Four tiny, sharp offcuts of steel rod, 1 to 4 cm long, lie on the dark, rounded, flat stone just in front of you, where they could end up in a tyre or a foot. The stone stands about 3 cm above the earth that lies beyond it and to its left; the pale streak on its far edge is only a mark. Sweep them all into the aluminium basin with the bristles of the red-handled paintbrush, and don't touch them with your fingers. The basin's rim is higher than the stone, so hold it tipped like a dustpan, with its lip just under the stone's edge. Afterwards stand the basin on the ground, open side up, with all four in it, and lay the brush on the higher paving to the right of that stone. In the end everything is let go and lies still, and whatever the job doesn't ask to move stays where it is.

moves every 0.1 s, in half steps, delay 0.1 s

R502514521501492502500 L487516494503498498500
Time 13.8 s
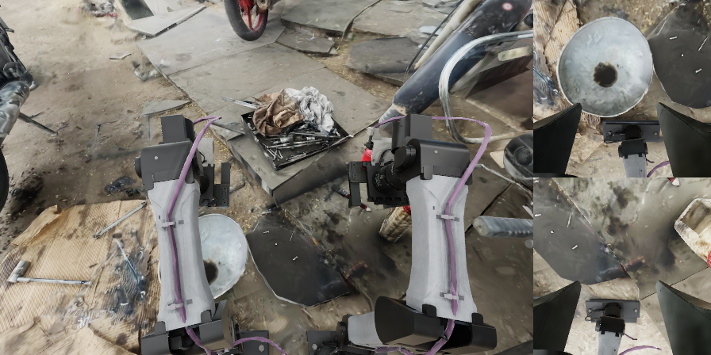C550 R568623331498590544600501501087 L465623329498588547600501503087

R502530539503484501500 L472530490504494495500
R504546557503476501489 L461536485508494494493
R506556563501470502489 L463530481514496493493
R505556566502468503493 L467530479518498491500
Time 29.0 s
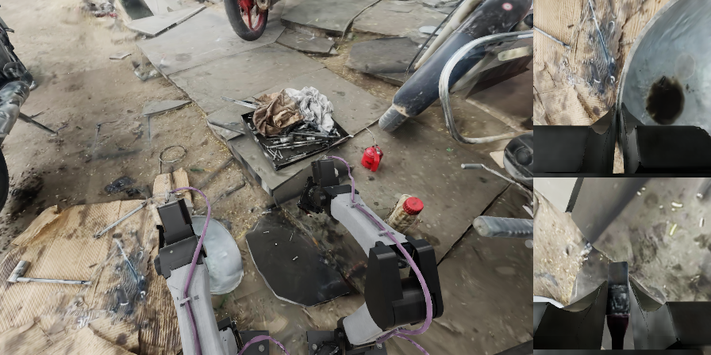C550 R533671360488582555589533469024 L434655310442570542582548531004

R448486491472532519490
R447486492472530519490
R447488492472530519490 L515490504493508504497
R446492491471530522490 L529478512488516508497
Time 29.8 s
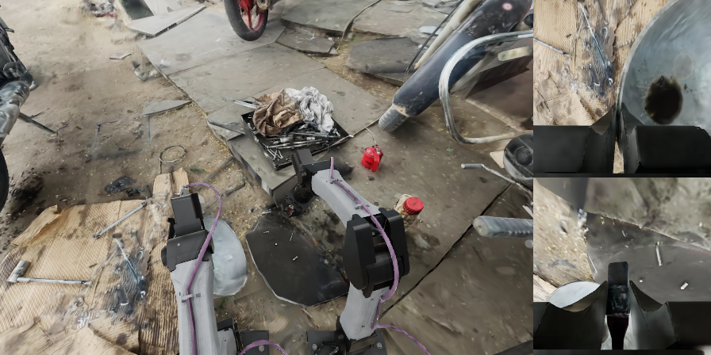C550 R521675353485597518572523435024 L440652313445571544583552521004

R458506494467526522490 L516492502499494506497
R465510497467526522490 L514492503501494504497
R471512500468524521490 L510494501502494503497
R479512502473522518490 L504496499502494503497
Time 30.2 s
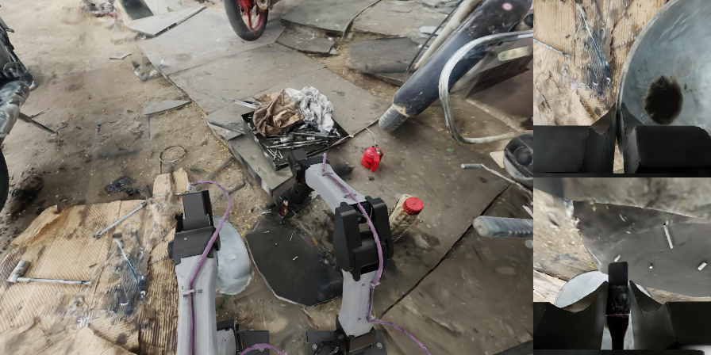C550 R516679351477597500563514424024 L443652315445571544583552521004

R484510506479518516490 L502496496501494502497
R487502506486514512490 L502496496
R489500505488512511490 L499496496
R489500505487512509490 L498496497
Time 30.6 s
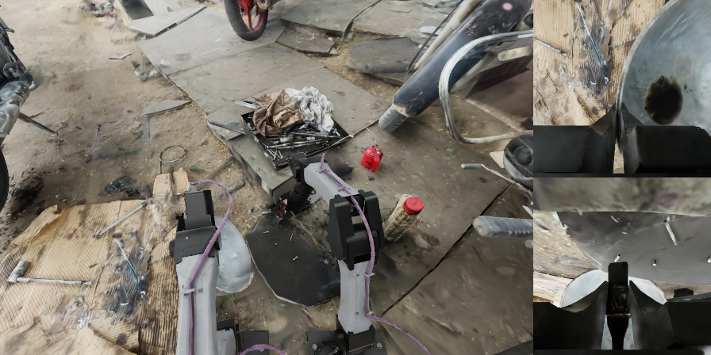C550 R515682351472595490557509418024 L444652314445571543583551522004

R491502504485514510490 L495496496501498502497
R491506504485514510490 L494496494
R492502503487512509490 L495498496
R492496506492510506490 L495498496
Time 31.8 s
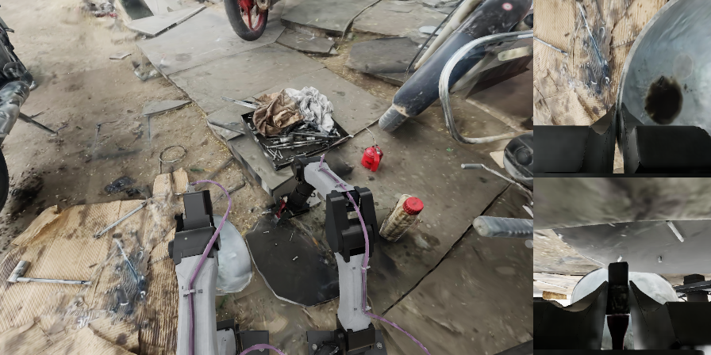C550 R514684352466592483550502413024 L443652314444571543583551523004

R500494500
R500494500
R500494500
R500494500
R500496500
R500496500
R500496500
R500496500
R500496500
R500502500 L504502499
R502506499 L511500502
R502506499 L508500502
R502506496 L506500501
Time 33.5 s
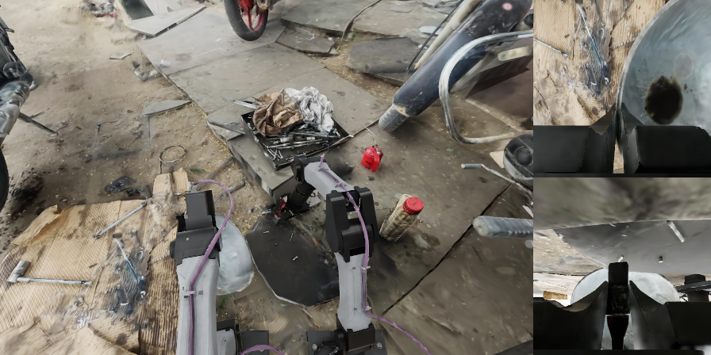C550 R514684352466592483550503413024 L444652314444570544583551523004

R503506493
R501504494
hold
hold
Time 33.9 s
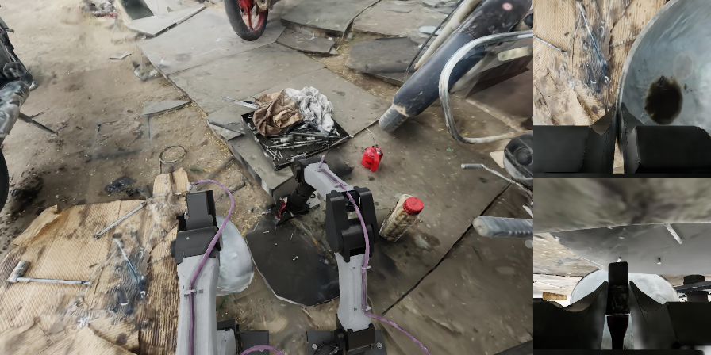C550 R514685351466592482550502413024 L444652314444571543582552523004

L498496501
L498496501
L498496501
L499496503
R501512502 L498496501
R499526503501500497490 L498496501
R496534498 L501496502
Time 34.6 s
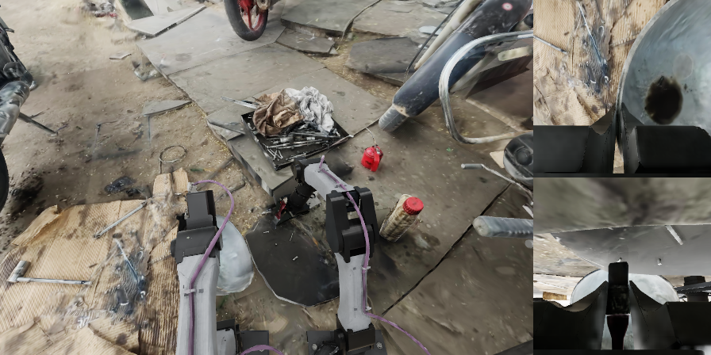C550 R514686352466592484550503413024 L444652314444571543582552523004

R496540493 L501496502
R491528487495500496490
R487514484495500496490
R478502481495500496490
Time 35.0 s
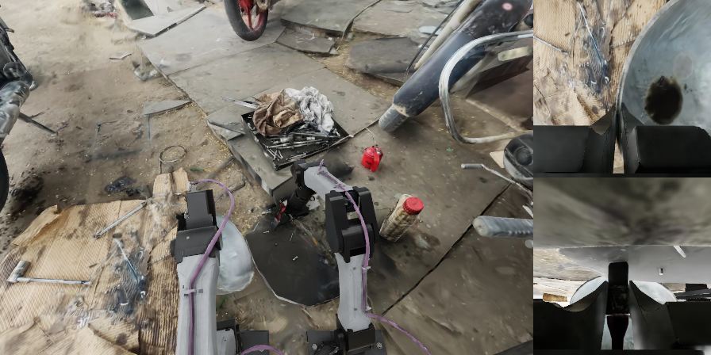C550 R514689351465592484549504413024 L444651314444570543582552524004

R466494474
R457494468
R455494468
R456498469
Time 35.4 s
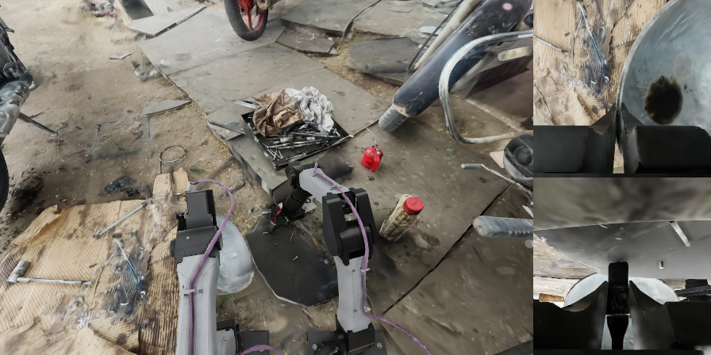C550 R508688347466593483550503414024 L444651314444571543582552524004

R456502469
R457502468
R457502468
R455502468
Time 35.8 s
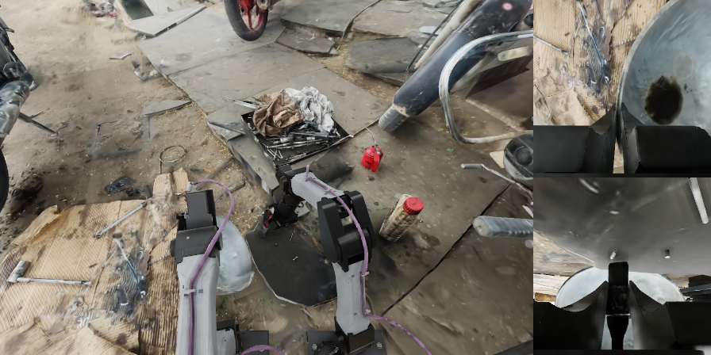C550 R502688342466593483551503414024 L444651314444571543582552524004

R455502468
R455502468
R455502468
R456502469
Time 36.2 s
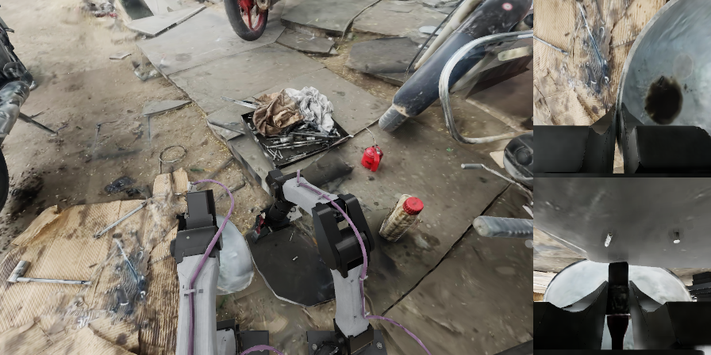C550 R495688338467593483551503414024 L444651314444571543582552523004

R457502468
R462500472496500498490
R467498476496496498490
R482478488499498498490
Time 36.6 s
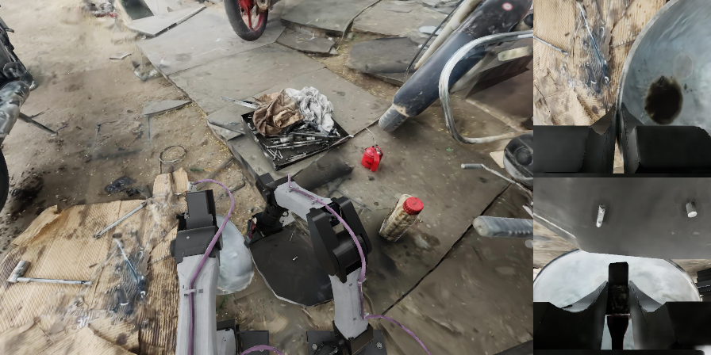C550 R489688334467593483551502414024 L444651314444571543582552523004

R492460498500502500490
R523454509500512500490
R547454519503520501490
R568460519500526500490
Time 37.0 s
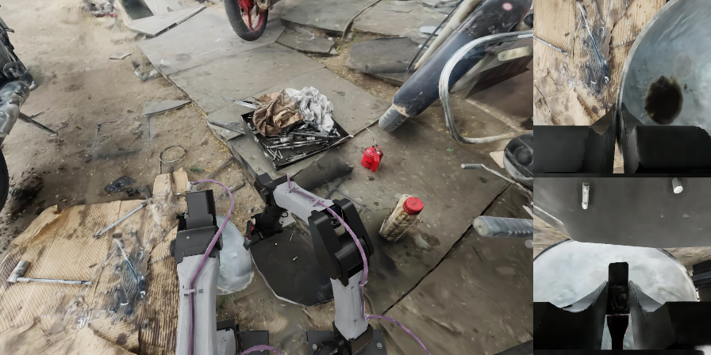C550 R492682333466593484549502413024 L444651314444571543582552523004

R558482507496522498490
R558500500492522496490
R565508497492522496490
R580508502492528496490
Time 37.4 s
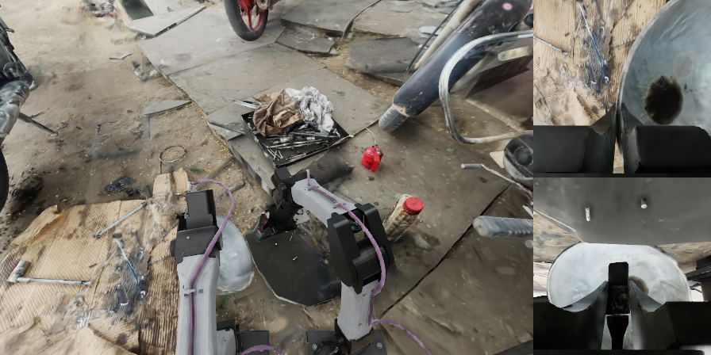C550 R503680334465593486538500407024 L444651314444571543582552523004

R561504505495522496490
R555504504495520496490
R552508502493518497490
R556510501493518497490
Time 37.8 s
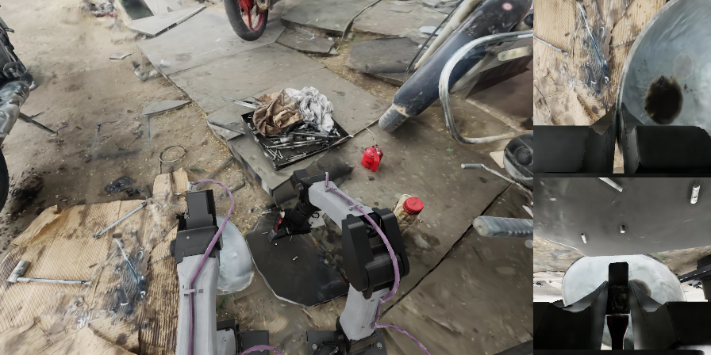C550 R513679335464593489526498403024 L444651314444571543582552523004

R550508503495516496490
R539506501496512498490
R531506499496510498490
R519514499496506498490
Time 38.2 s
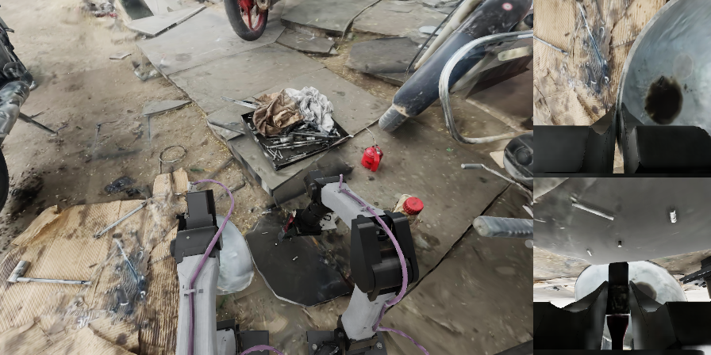C550 R521680335464593491517497401024 L444651314444571543582552523004

R509518496
R503522498
R503526498
R502526499
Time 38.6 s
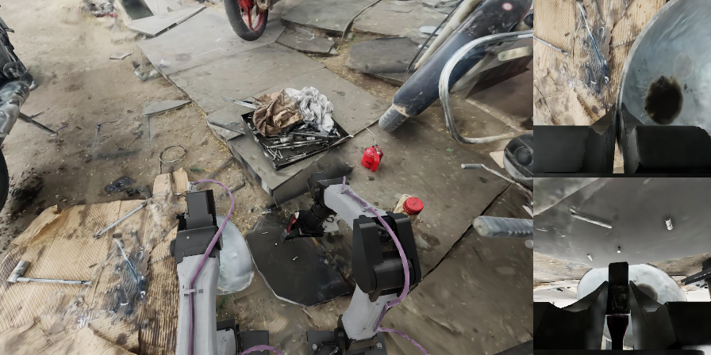C550 R521681335463593492516498401024 L444651314444571543582552523004

R503526498
R502524496495500496490
R502520496493500497490
R502520496493500497490
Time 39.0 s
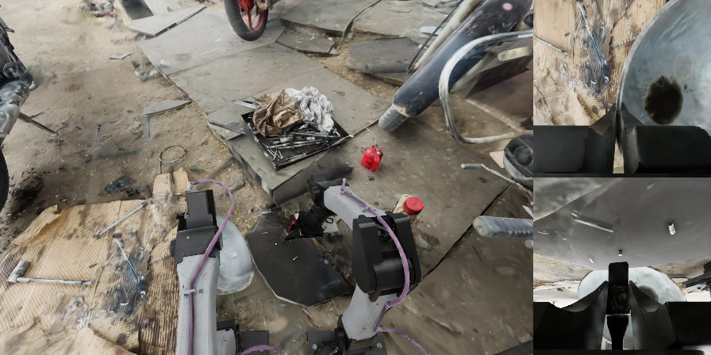C550 R521682335463593493516498401024 L444651314444571543582552523004

R503518498493500497490
R503518498493500497490
R503518498493500497490
R503518498495500496490
R503516498
R502510499
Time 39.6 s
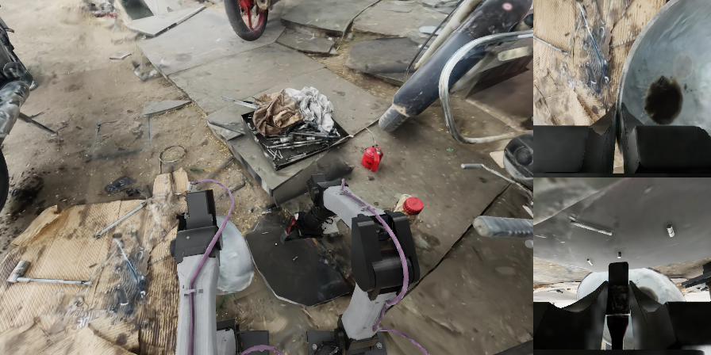C550 R521684335464593491516497401024 L444651314444571543582552523004

R502506499
hold
hold
hold
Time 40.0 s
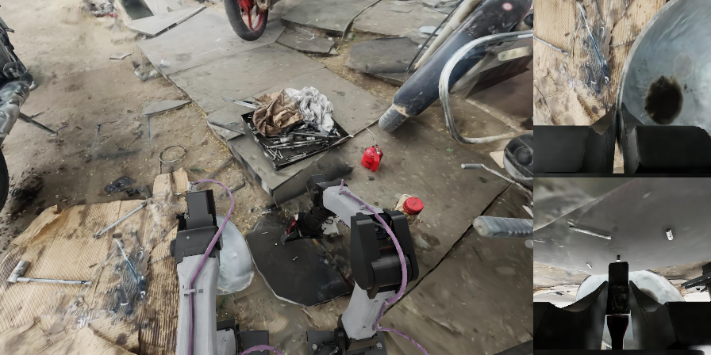C550 R522684335464593490516496401024 L444651314444571543582552523004

R497516499
R494530499
R493536493
R492534488
R487518492
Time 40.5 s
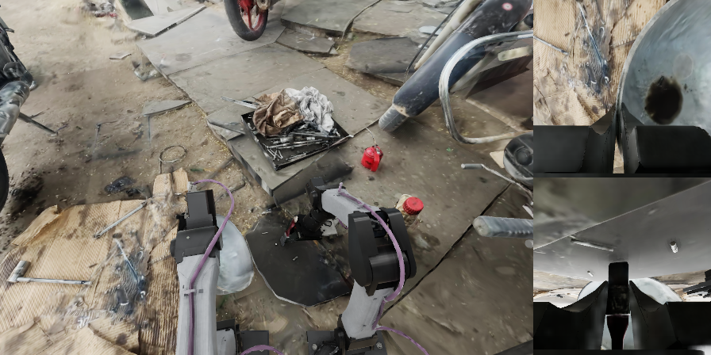C550 R522689336464593491515497401024 L444651314444571543582552523004

R482510491
R471508486
R463506481
R454506478
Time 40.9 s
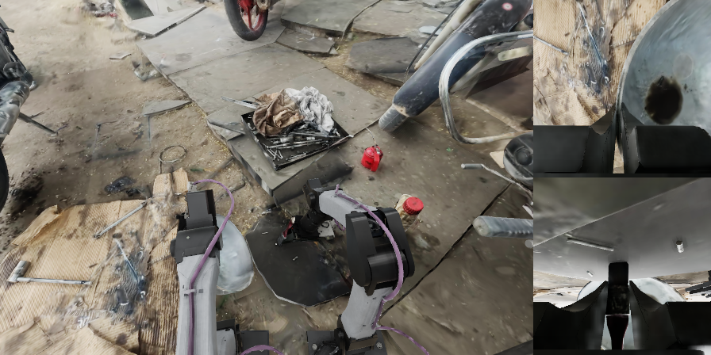C550 R517689335462592491516497401024 L444651314444571543582552523004

R448506477501500497490
R446506476
R446506473
R448506472500504493490
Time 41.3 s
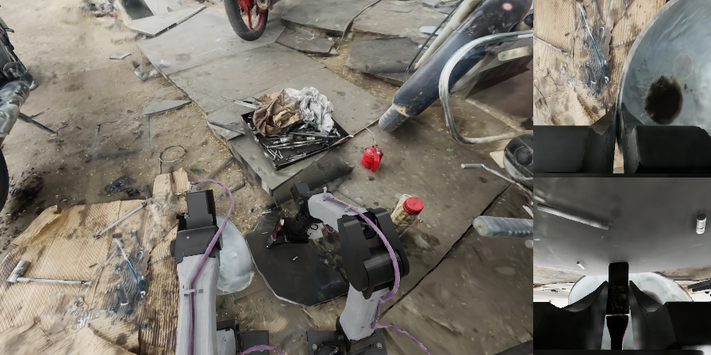C550 R508689333461592491517498402024 L444651314444571543582552523004

R500500500500500500490
R500500500500500500490
R516500509
R504500502
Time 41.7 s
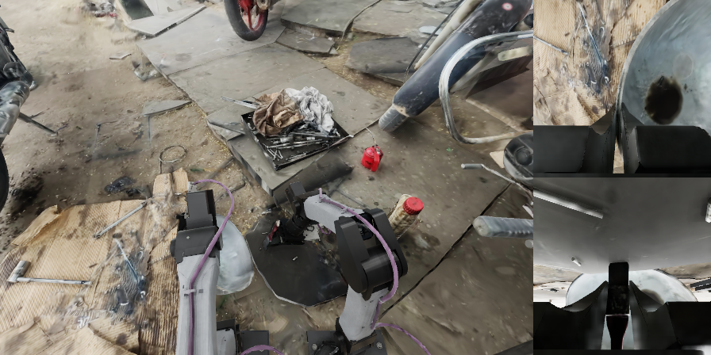C550 R507689333460591492516498401024 L444651314444571543582552523004

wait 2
R495500489501496494490
R488500479502496492490
R481500479502498492490
R473500477502498492490
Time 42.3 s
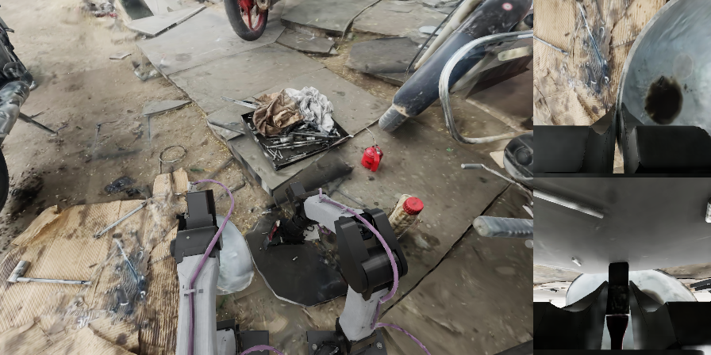C550 R505689332461592491517498402024 L444651314444571543582552523004

R472500480503500493490
R473498484504502495490
R467498483504504495490
R459498482504504495490
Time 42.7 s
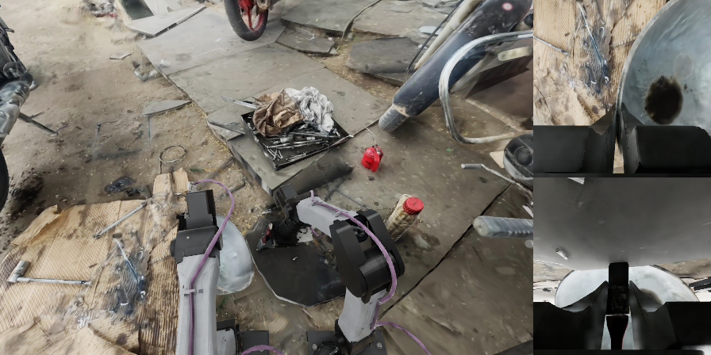C550 R500689330461592491518498402024 L444651314444571543582552523004

R453498481506504494490
R453500481506504494490
R463498484504502495490
R469494489503500498490
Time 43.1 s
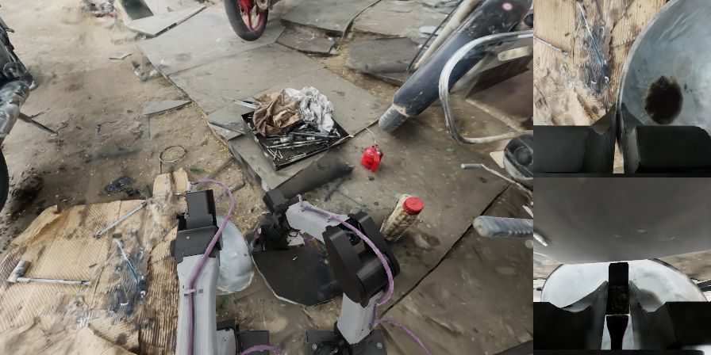C550 R492690326464593493520500402024 L444651314444571543582552523004

R484468498503502501490
R495444503503504501490
R514436532505496504490
R526430564512486507490
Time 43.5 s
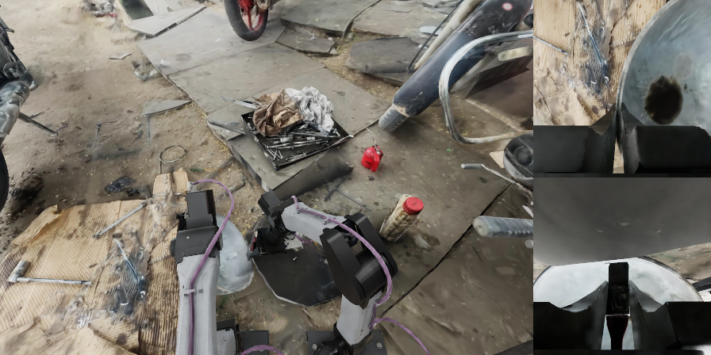C550 R493689323467594488520494402024 L444651314444571543582552523004

R537434584515476512490
R545458583514468510490
R547480570508462509490
R545486568508460509490
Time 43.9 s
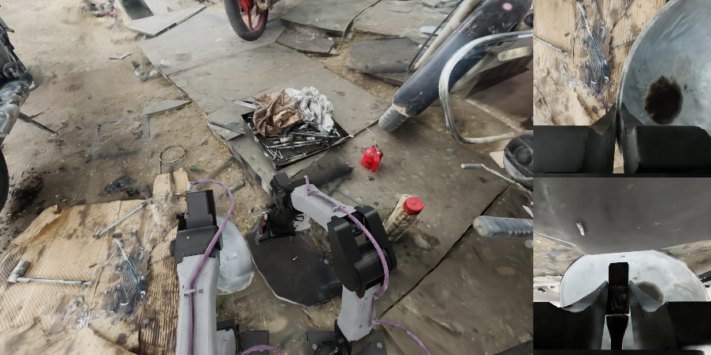C550 R502683336468594487528497404024 L444651314444571543582552523004

R525482548511468509490
R522482548512470511490
R523482542508472509490
R526486550508476509490
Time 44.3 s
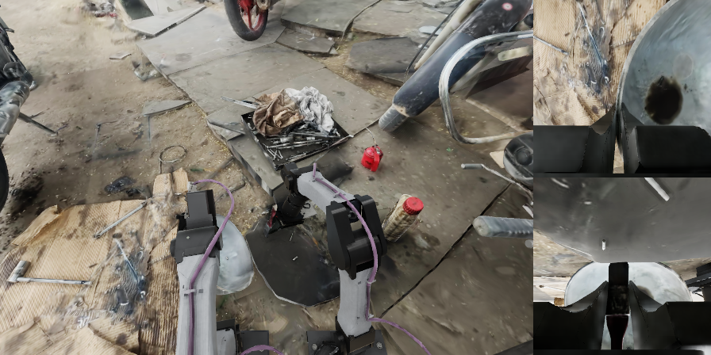C550 R508682344468593484541498409024 L444651314444571543582552523004

R525488546508478509490
R518486538507480507490
R512484533507484507490
R504492521507488507490
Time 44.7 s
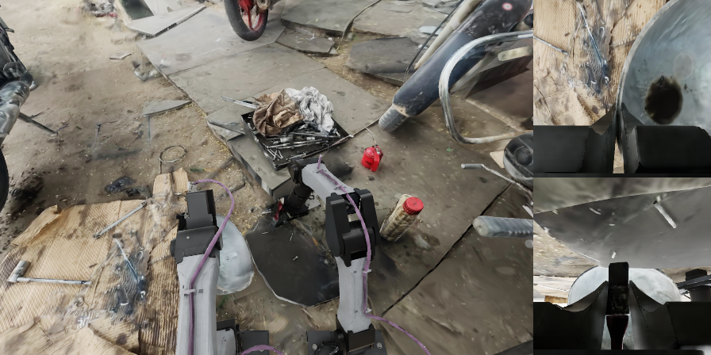C550 R513683349468593481548499412024 L444651314444571543582552523004

R500498514506492506490
R498504511506496506490
R495508511505498504490
R497510507
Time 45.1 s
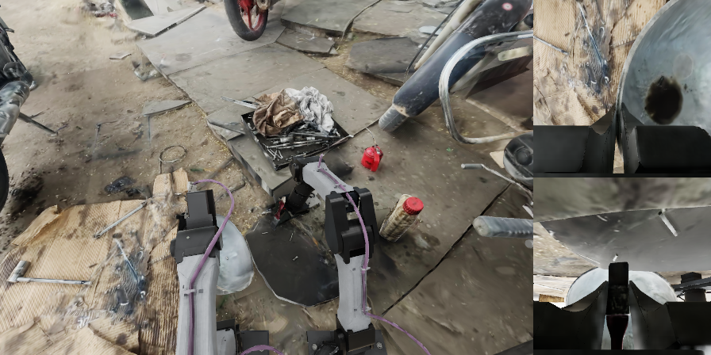C550 R513684350468593483551501414024 L444651314444571543582552523004

R498512501
R499510498
R498508497
R498504497
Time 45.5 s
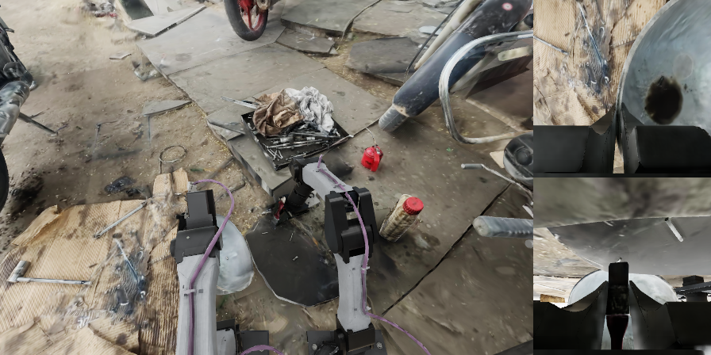C550 R513685351468593483551501414024 L444651314444571543582552523004

hold
hold
hold
hold
hold
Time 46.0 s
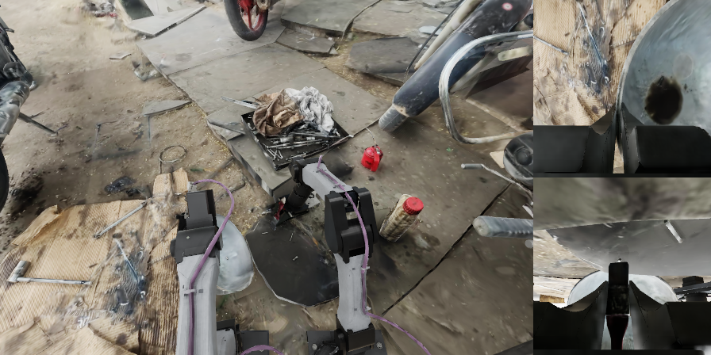C550 R513685350468593483551501414024 L444651314444571543582552523004

hold
hold
hold
hold
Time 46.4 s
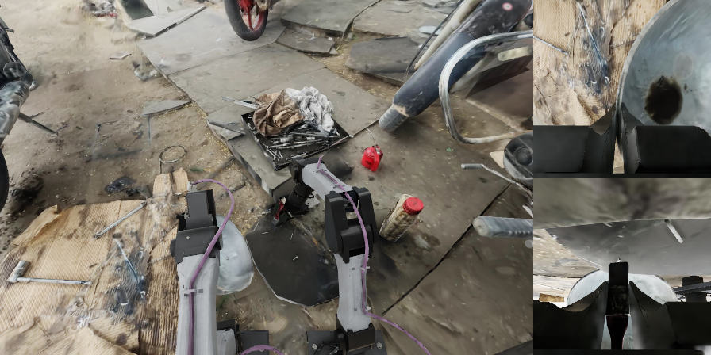C550 R513685350467593482551502414024 L444651314444571543582552523004

hold
R499514498
R496526498
R494530494
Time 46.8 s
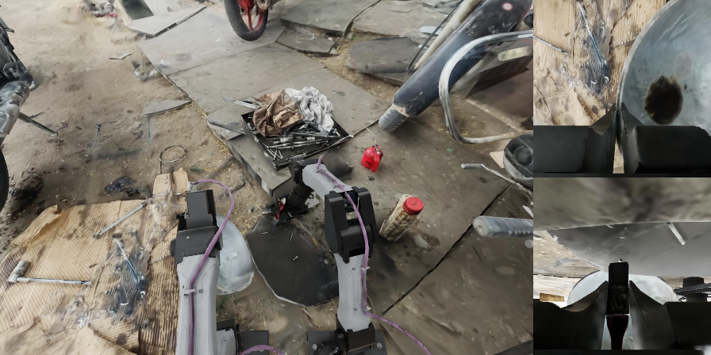C550 R513687351467593483551503414024 L444651314444571543582552523004

R493528493
R486514490
R486508486
R482504481
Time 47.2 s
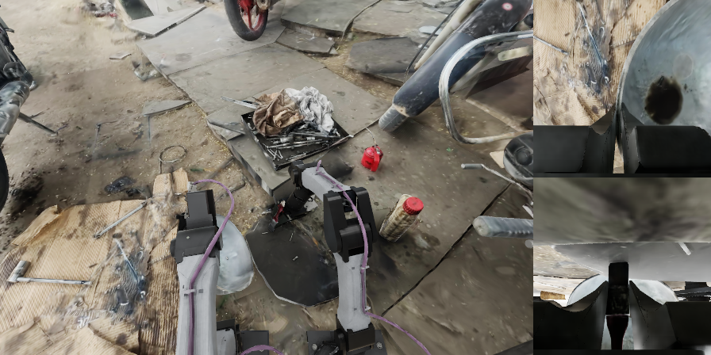C550 R511689350463591483550504414024 L444651314444571543582552523004

R477502477498500494490
R472502473502500492490
R474500472501500490490
R477500472502500489490
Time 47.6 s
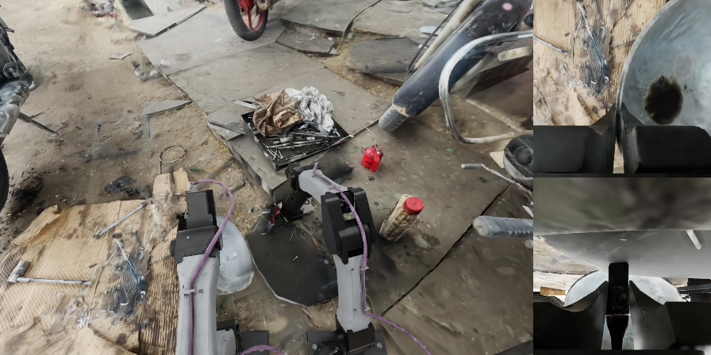C550 R507689347461590481550504414024 L444651314444571543582552523004

R478500474502500489490
R477500477504500488490
R477500477504500488490
R477500477504502488490
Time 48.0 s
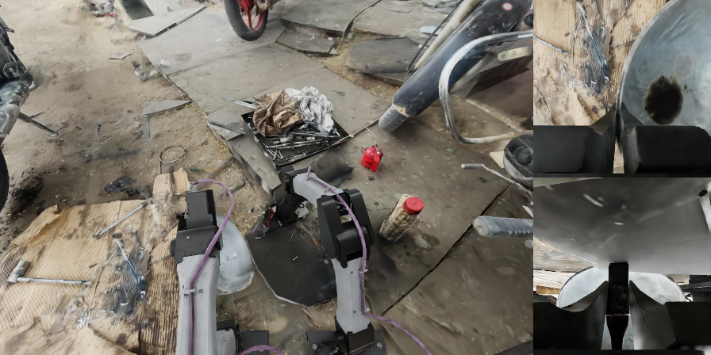C550 R502689344461590480551503414024 L444651314444571543582552523004

R479500476504502488490
R479500476504502488490
R479500476504502488490
R472500473504502488490
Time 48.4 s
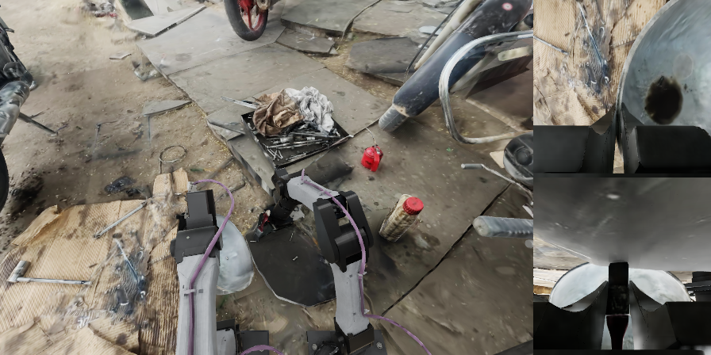C550 R497689340461590480551503414024 L444651314444571543582552523004

R467498469506502487490
R463500467506502487490
R463500467504502488490
R471498474504500488490
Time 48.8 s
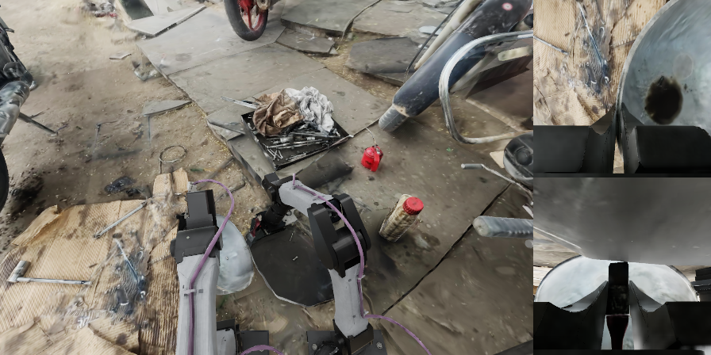C550 R491690335463591480552502415024 L444651314444571543582552523004

R475490481506500491490
R488462496507502496490
R499436506507506496490
R527430516508522497490
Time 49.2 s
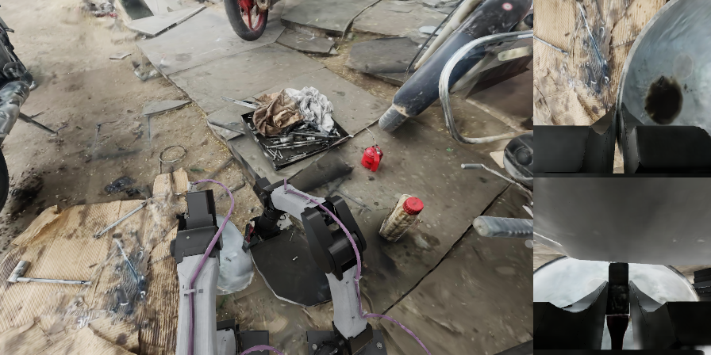C550 R490691330468592476553496415024 L444651314444571543582552523004

R545424532513536501490
R566432531513546501490
R580450526509552499490
R580466519505552497490
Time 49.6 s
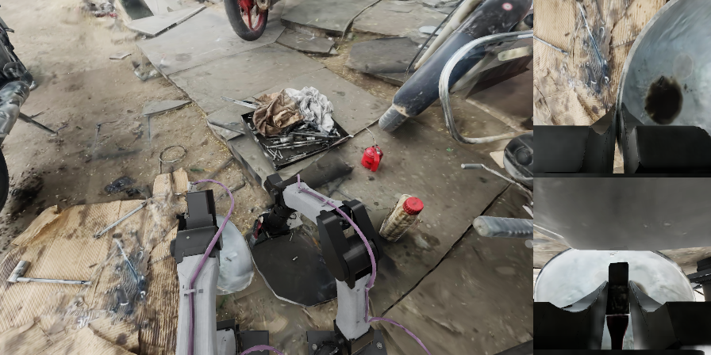C550 R498684333464592484537498407024 L444651314444571543582552523004

R579470517502552496490
R578474520503552498490
R579476522505552497490
R580478519504552495490
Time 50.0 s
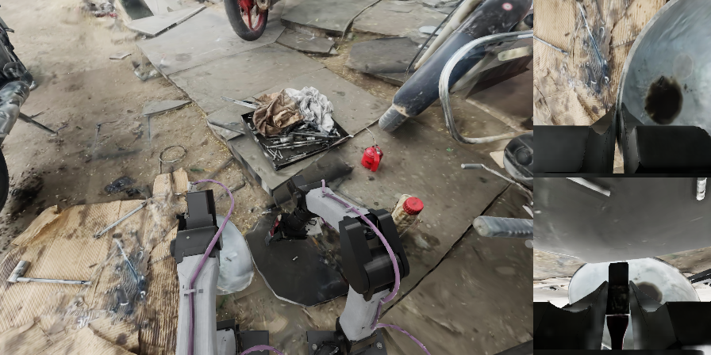C550 R511683334462592492511496401024 L444651314444571543582552523004

R582478518502552496490
R583480519502552496490
R578480520504550495490
R555480514504538495490
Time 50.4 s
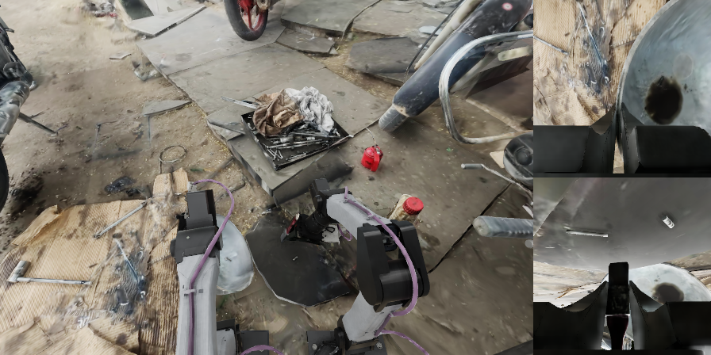C550 R524683336461592500485494401024 L444651314444571543582552523004

R547480512505532497490
R545482513505530497490
R545482513505530497490
R539480512507526496490
